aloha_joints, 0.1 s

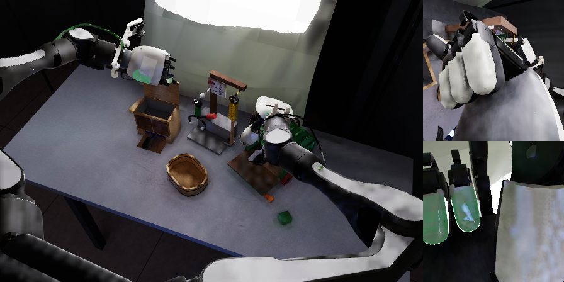R joints -19 -67 60 -93 -34 58, 494 -43 137, 4 71 -71, -100 5 0, 33, tips 30 102 77, 34 46 83, 26 77 6, 42 73 -5, 58 70 -17. L joints 16 -54 93 92 -62 35, 548 250 193, 42 3 -91, 6 -100 0, 38, tips 18 -100 73, 21 -41 88, 10 -74 11, 26 -74 1, 43 -74 -10. Camera -126 -221 880, 57 27 -77, 41 -91 0
[0.285, -0.949, 1.625, 1.612, -1.076, 0.604, 0.39, 0.018, -0.100, 0.073, 0.021, -0.041, 0.088, 0.010, -0.074, 0.011, 0.026, -0.074, 0.001, 0.043, -0.074, -0.010, -0.327, -1.165, 1.046, -1.630, -0.592, 1.020, 0.35, 0.030, 0.102, 0.077, 0.034, 0.046, 0.083, 0.026, 0.077, 0.006, 0.042, 0.073, -0.005, 0.058, 0.070, -0.017]

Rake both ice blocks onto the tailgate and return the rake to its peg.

[0.280, -0.944, 1.622, 1.616, -1.080, 0.600, 0.47, 0.018, -0.100, 0.073, 0.021, -0.041, 0.088, 0.010, -0.074, 0.011, 0.026, -0.074, 0.001, 0.043, -0.074, -0.010, -0.320, -1.160, 1.043, -1.624, -0.591, 1.014, 0.42, 0.030, 0.102, 0.077, 0.034, 0.046, 0.083, 0.026, 0.077, 0.006, 0.042, 0.073, -0.005, 0.058, 0.070, -0.017]
